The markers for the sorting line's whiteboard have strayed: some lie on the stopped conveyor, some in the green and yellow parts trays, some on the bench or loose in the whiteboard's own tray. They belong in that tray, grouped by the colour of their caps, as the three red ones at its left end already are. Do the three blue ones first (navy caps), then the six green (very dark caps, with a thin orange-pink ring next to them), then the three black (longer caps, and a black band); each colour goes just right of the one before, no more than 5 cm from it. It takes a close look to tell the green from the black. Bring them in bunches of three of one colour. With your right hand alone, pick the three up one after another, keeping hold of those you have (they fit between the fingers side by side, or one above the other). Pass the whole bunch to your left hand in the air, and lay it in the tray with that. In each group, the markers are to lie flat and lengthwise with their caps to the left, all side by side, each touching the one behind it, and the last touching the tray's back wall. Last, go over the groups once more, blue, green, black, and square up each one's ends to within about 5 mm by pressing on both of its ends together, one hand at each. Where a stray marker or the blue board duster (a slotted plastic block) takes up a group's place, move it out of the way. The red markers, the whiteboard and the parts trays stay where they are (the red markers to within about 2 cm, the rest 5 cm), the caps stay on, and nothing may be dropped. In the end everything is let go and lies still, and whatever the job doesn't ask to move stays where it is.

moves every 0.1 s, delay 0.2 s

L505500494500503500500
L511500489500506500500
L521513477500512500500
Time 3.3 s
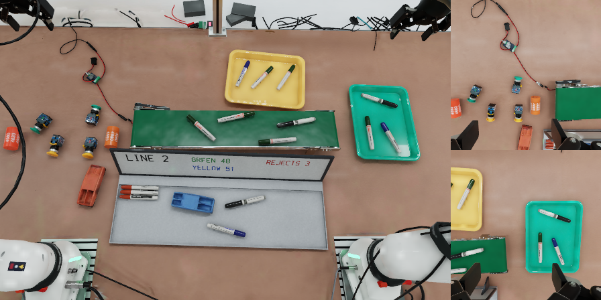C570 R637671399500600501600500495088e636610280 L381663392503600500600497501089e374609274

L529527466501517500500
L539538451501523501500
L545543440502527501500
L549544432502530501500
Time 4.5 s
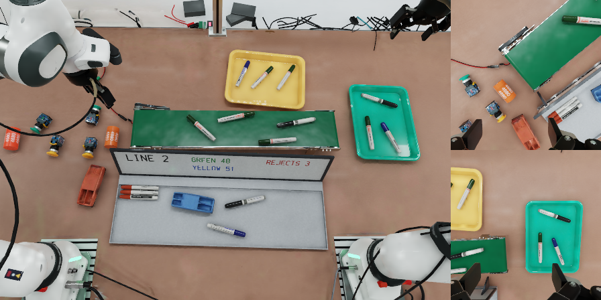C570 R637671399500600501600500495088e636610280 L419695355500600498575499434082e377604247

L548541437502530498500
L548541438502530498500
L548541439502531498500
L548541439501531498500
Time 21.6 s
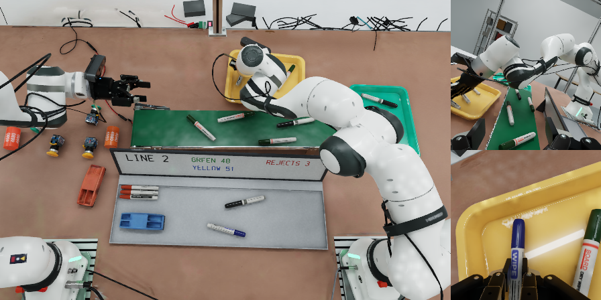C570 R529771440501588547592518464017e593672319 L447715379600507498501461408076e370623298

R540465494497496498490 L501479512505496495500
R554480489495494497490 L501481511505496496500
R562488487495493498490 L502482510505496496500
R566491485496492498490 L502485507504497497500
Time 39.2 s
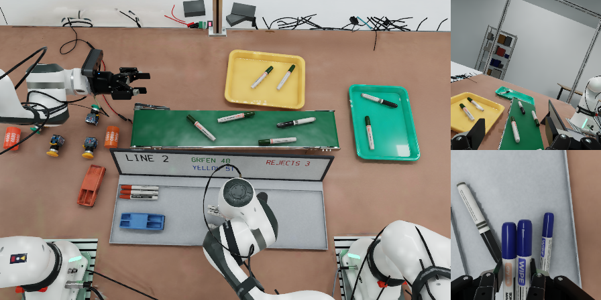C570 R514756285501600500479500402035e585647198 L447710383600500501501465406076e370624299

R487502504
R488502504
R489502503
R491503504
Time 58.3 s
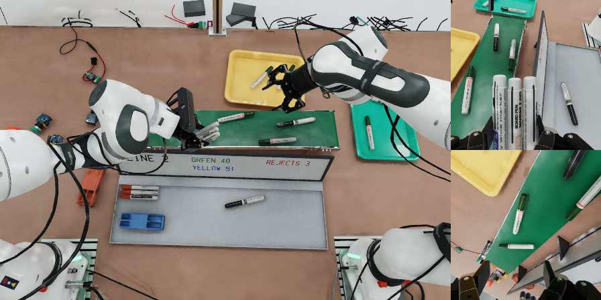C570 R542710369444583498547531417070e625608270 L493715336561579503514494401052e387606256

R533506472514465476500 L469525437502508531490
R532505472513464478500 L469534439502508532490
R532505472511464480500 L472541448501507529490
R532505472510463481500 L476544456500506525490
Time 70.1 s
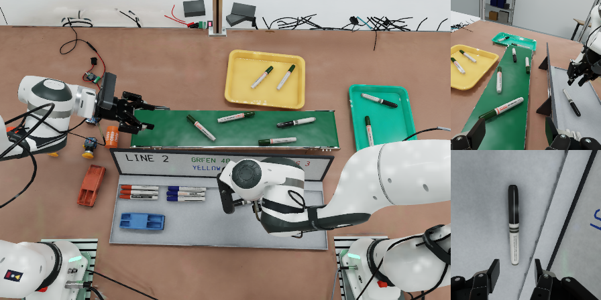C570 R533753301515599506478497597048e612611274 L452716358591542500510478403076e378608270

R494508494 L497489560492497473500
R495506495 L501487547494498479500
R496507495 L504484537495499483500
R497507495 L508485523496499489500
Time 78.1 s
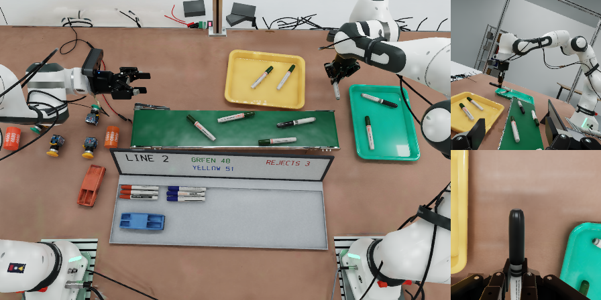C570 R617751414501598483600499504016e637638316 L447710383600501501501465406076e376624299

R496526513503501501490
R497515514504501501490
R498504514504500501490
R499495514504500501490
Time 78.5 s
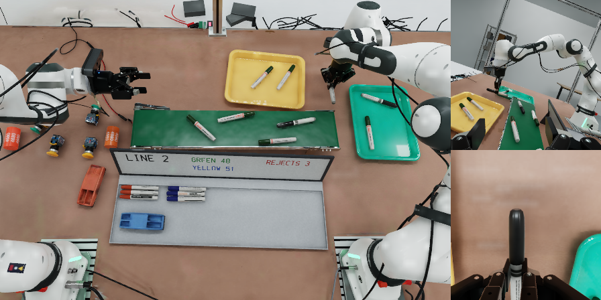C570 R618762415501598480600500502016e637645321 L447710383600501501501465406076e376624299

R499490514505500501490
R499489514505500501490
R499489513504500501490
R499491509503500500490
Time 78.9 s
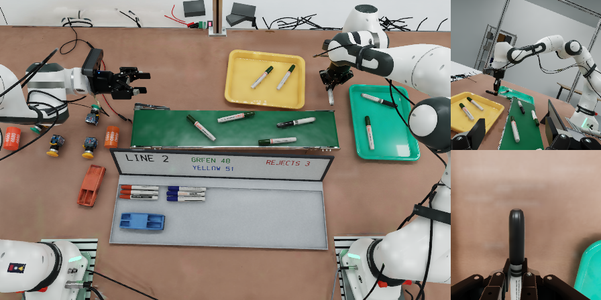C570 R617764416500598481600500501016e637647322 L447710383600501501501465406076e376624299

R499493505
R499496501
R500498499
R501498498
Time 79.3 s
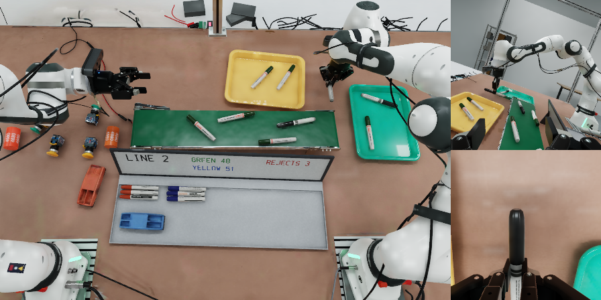C570 R617762419500599484600500501016e637647322 L447710383600501501501465406076e376624299

R501498498
R501498498
R500498498
R500499497
R500499497
R500500497
R500500497
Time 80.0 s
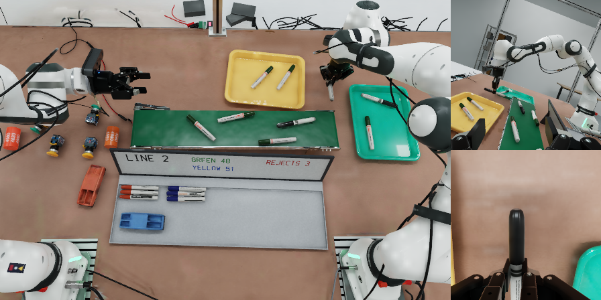C570 R617762419500599484600500501016e636647322 L447710383600501501501465406076e376624299

R500500497
R500511497
R500521497
R499528498
R498532501
R498530503
R498527505
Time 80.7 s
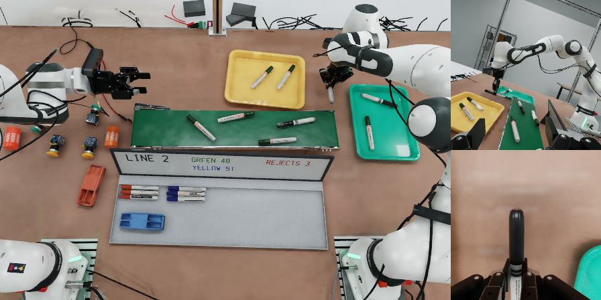C570 R618765417501599483600499501016e636647322 L447709383600501501501465406076e376624299

R498521507
R498516507
R498511508
R498509508
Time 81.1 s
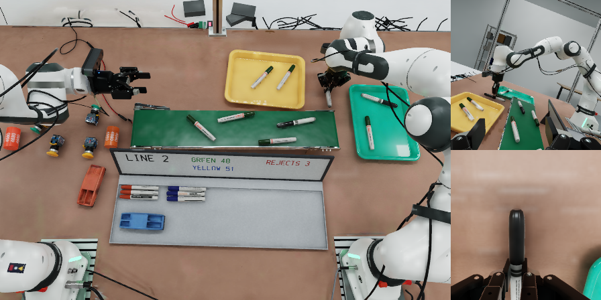C570 R618771416501599483600500501016e636649323 L447709383600501501501466406076e376624299

R498509508
R498509508
R498509508501500501522
R499508507501500501522
R499506507501500501522
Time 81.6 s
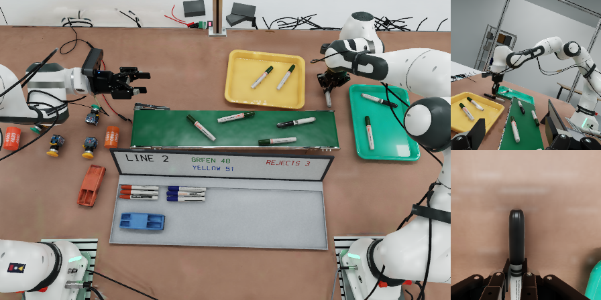C570 R617771416500599483600500501016e636649323 L447710383600501501501465406076e376624299

R499503506501500500513
R500501505
R500499503
hold
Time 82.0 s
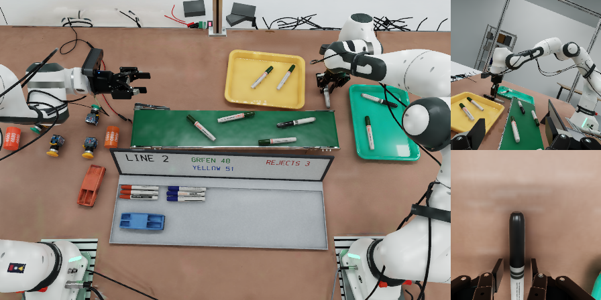C570 R617773418500599484600500501038e636651324 L447710384600501501501465406076e376624299

hold
R499499498
R499500498
R499500498
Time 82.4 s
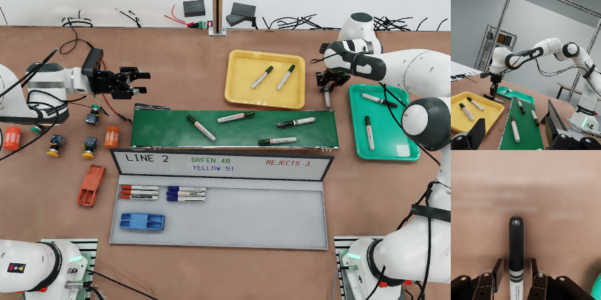C570 R617773419500599485600500501038e636651324 L447710384600501501501465406076e376624299

R499493498
R500486498
R500478498
R501471497
R502474495
R502479493
R502486492
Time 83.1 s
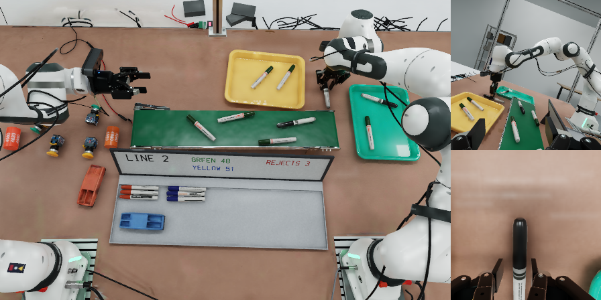C570 R616770420500599486600500502038e636651324 L447710384600501501501465406076e376624299

R502491491
R502493491
R502493491
R502493492
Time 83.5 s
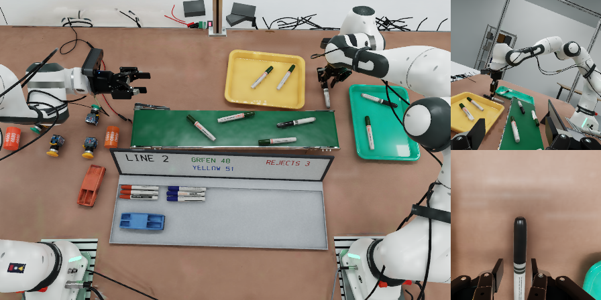C570 R617767420501599486600500502038e636649323 L447709383600500501501465406076e376624299

R501494493
R501496494
R500498494
R499500496
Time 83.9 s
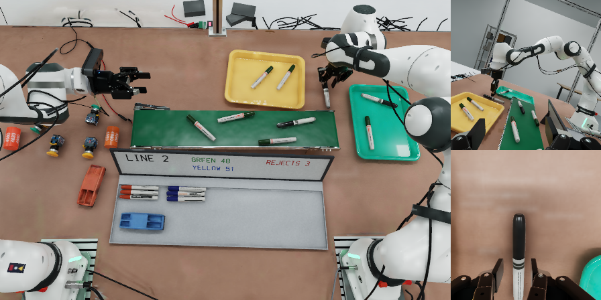C570 R617766419501599485600499502038e636649323 L447709383600500501501465406076e376624299

R498501498
R497501500
R497501502
R498501503
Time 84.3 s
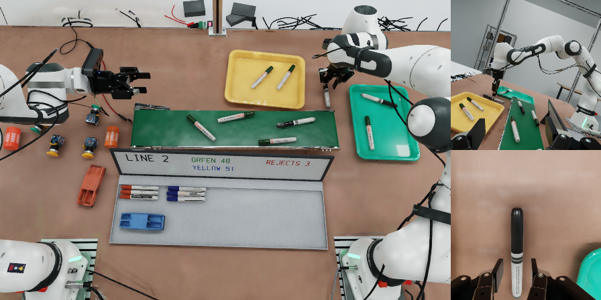C570 R618765418501599484600499502038e636647322 L447709383600500501501465406076e376624299

R499501503
R500501503
R500501503
R500501502
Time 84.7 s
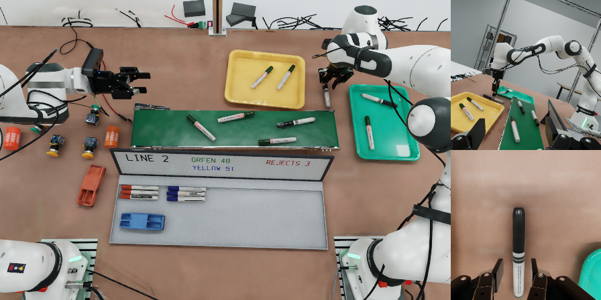C570 R617765418500599484600500501038e636647322 L447709383600500501501465406076e376624299

hold
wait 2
R494482493500494501500
R489463485500489502500
R479445470500478503500
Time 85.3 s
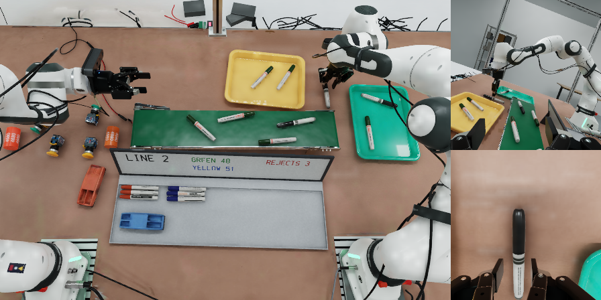C570 R617765418500599485600500501038e636646322 L447709383600500501501465406076e376624299

R474433455500469504500
R467445437500459504500
R463462425500453505500
R461480419501449505510
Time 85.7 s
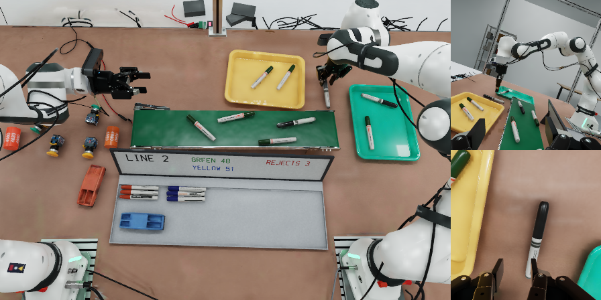C570 R609752413499599486598504521038e636638316 L447709383600500501501465406076e376624299

R461491419502448505510
R463494421502448505509
R464494424502448505500
R464492427503447505500
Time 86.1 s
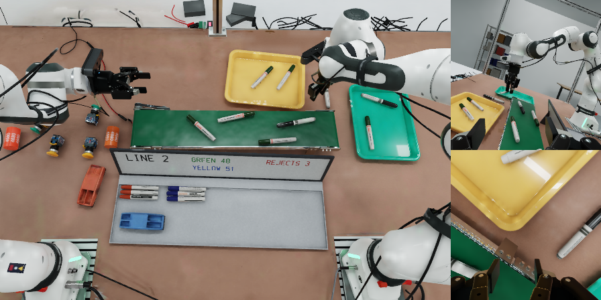C570 R594745392499599487575510565048e634624302 L447709383600500501501466406076e376624299

R463490430503447505500
R467489436504451504500
R470489442504455503500
R479490456504464502500
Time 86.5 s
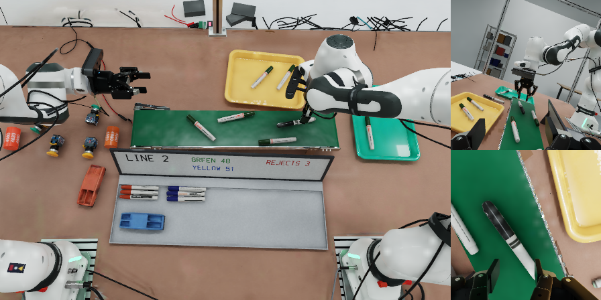C570 R580745370499599487532512594048e630615290 L447709383600500501501466406076e376624299

R485491467503471502500
R493491483503481501500
R498492494502488501500
R500492501502493501500
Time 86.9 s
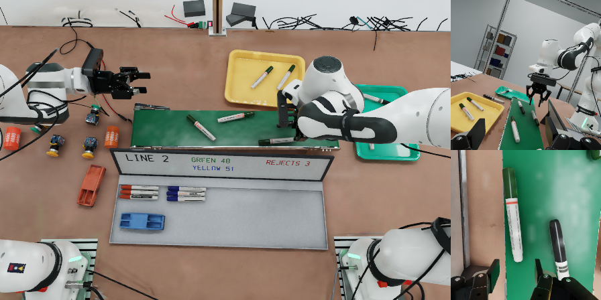C570 R572744355501599489498511599048e627611281 L447709383600500501501465406076e376624299

R500493504502495501500
R500492505502496501500
R500492505502496501500
R500493504
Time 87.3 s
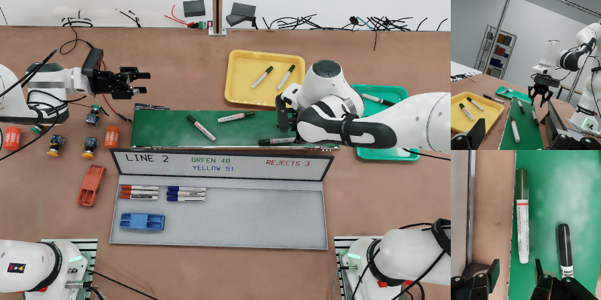C570 R572744353501599490492511599048e626610278 L447709383600500501501465406076e376624299

R501494503
R501497502
hold
hold
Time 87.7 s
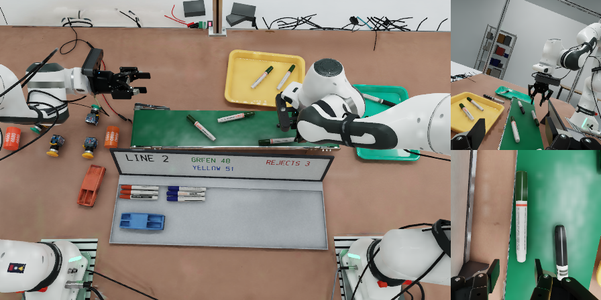C570 R571742354501600491489509599048e626610277 L447709383600500501501465406076e376624299

R501502499
hold
hold
hold
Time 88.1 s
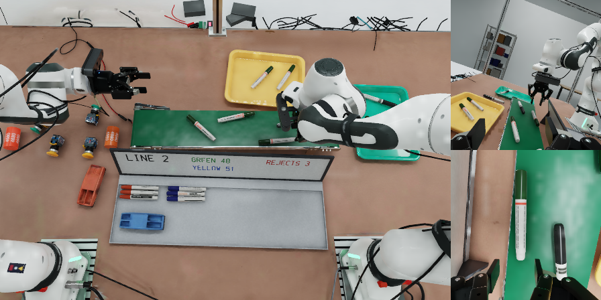C570 R572742354501600491489509599048e626609277 L447709383600500501501465406076e376624299

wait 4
R493511499
R488523499
R487530499
R487536501
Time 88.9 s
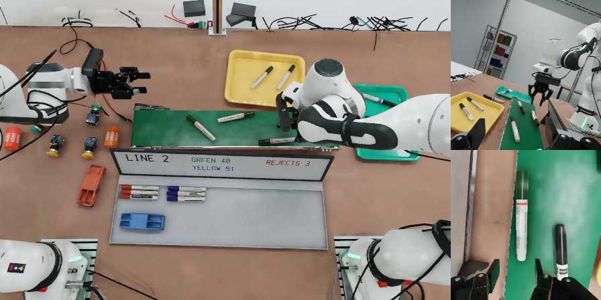C570 R572743354501600491489509599048e626610277 L447709383600500501501465406076e376624299

R490534503
R492530504
R494522505
R495516506
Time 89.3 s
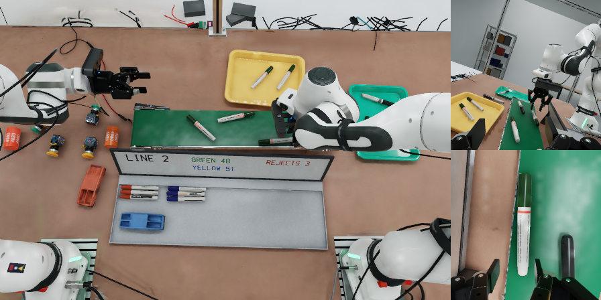C570 R569750352501600491488509599048e626611282 L447709383600500501501465406076e376624299

R495511506
R495508506
R495507506
R495507506
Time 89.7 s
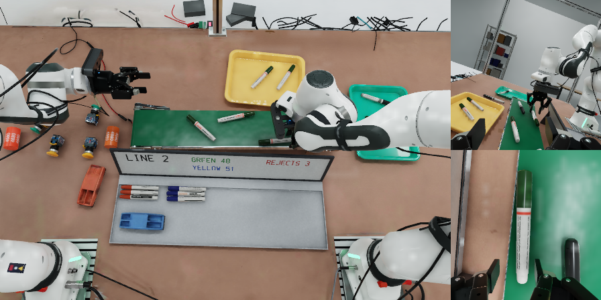C570 R569753352500600491488509599048e626613285 L447709383600500501501465406076e376624299

R495506506500502499460
R495505505499501500460
R496503505499501500460
R498501503499500500469
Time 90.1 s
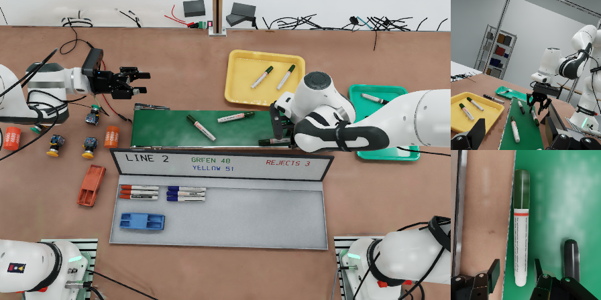C570 R569754353501600492489509599039e626613286 L447709383600500501501465406076e376624299

R500499501499500500483
R502499498499500499484
R503499497499500499484
R503499497
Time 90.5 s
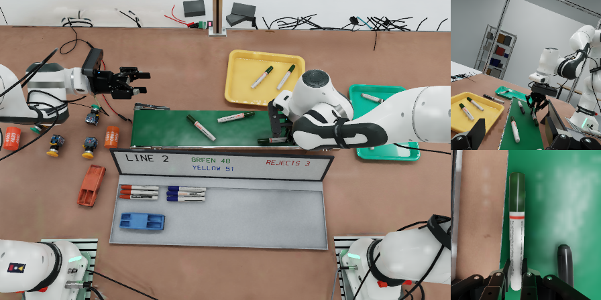C570 R567755354500600491489509599017e627615289 L447709383600500501501465406076e376624299

R502499497
R502499498
R502499498
R501487498
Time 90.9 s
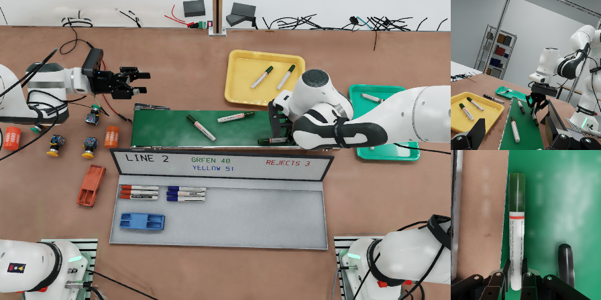C570 R567755354501600491490509599017e627615289 L447709383600500501501465406076e376624299

R501474499
R509461499501504500490
R516451500502507500490
R534457501503513499490
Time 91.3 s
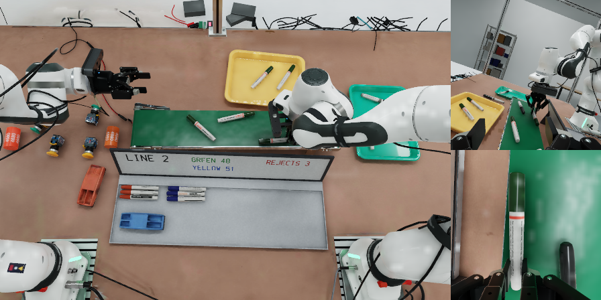C570 R568754354502599489491511599016e627614288 L447709383600500501501465406076e376624299

R548468500504518499490
R566481499504526498490
R580491496504533497490
R588495496505539497490
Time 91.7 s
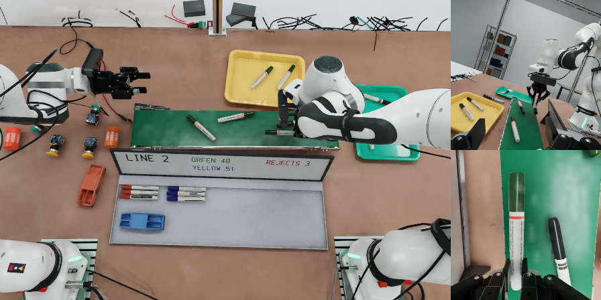C570 R575743356501599489505511599016e627610279 L447709383600500501501465406076e376624299

R589495497506541497490
R587494498507541497490
R586493498507541497490
R584494499507542498490
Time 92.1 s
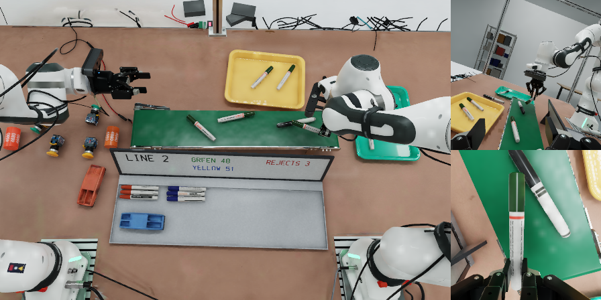C570 R599744357501599489541509591016e629608272 L447709383600500501501465406076e376624299

R583496499508542498490
R583498499507542498490
R582500499507542498490
R582509499507541498490
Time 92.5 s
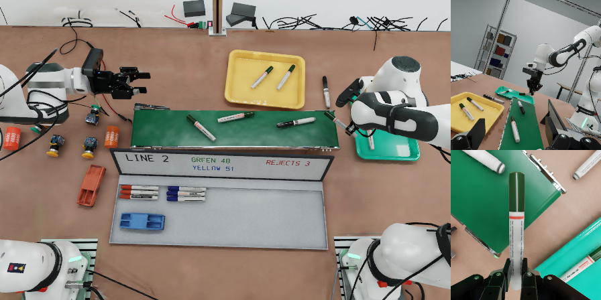C570 R625744358500600492575505566017e631607268 L447709383600500501501465406076e376624299

R582518500507541498490
R574528501506537498490
R565536502505532499490
R549540503504525500490
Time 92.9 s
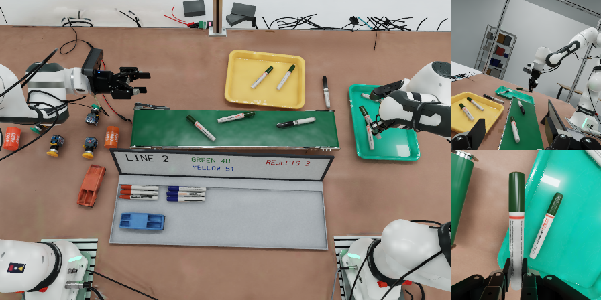C570 R650746358500600496596502529017e636607269 L447709383600500501501465406076e376624299

R538541505503520500490
R523528506503512500490
R513515509503506500490
R507504510503503499490
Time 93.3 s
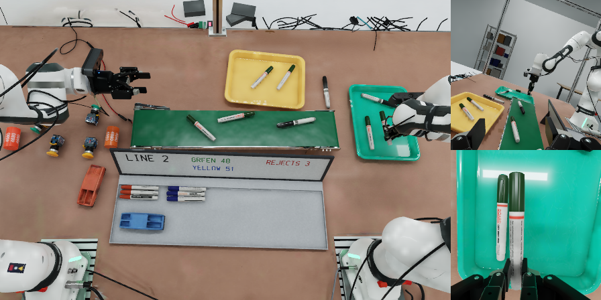C570 R665757357499600497600501503017e644609276 L447709383600500501501465406076e376624299

R506498509503502499490
R505496507503501498490
R505497506503500499490
R504497504
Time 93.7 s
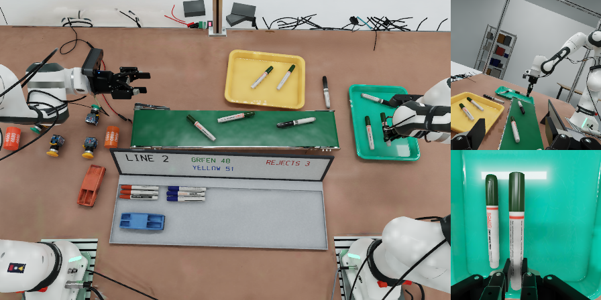C570 R666760358499600497600501500017e646611280 L447709383600500501501465406076e376624299

R503498502
R502499501
hold
hold
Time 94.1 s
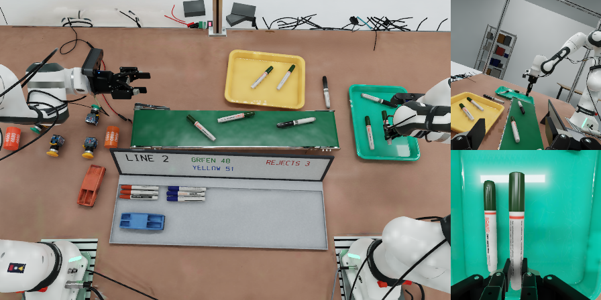C570 R667760359499600500600501499017e647611280 L447709383600500501501465406076e376624299

hold
hold
hold
hold
hold
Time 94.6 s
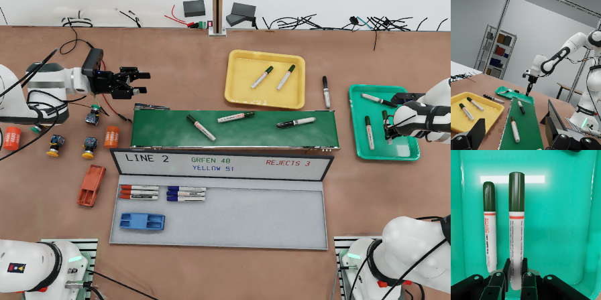C570 R667760360499600500600501499017e647611280 L447709383600500501501465406076e376624299

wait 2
R496511498
R492522498
R490530498
R489536499
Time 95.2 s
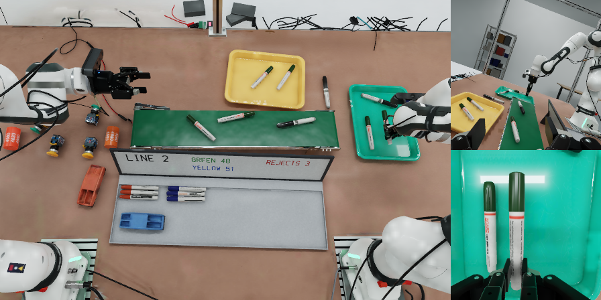C570 R667760360500600500600500500017e647611280 L447709383600500501501465406076e376624299

R490533500499503501490
R492527501499503500490
R495519502499503500490
R498512503500503500490
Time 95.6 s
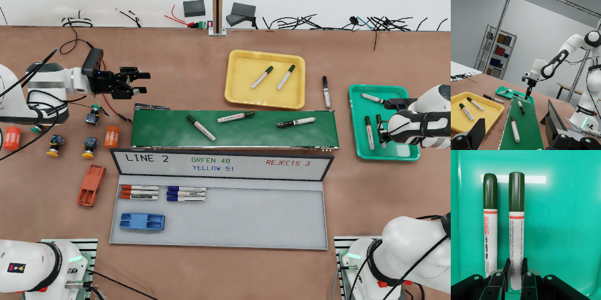C570 R665768359499600500600501502017e650614284 L447709383600500501501465406076e376624299

R499508504500503499490
R500505504500503499490
R500505503500503499490
R499505503499503500490
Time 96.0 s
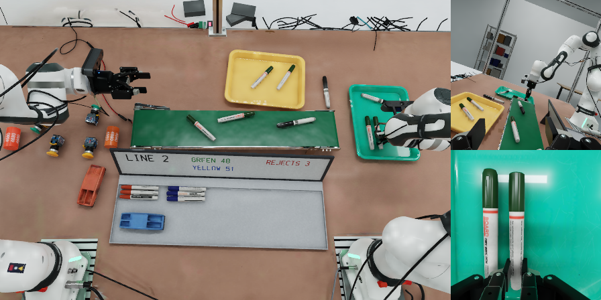C570 R664771358499600500600501502017e651615287 L447709383600500501501465406076e376624299

R499505503499503500490
R499505503
R499504503
R500502503
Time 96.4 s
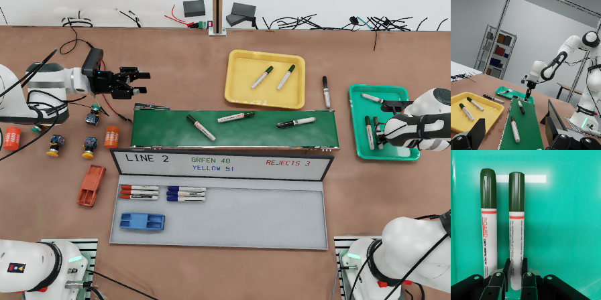C570 R664771358499600500600501500017e651615287 L447709383600500501501465406076e376624299

R501501502
hold
hold
hold
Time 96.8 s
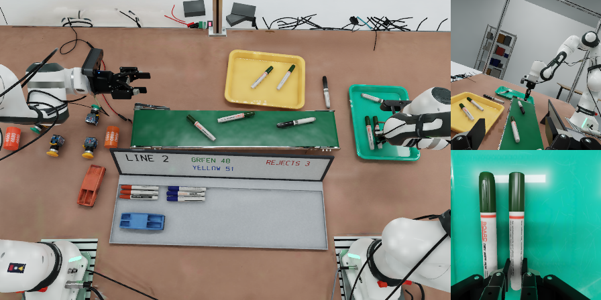C570 R664772359500600500600500499017e651616288 L447709383600500501501465406076e376624299

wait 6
R500496498500500500514
R500492498500500500507
R500481498500500500507
R500471499
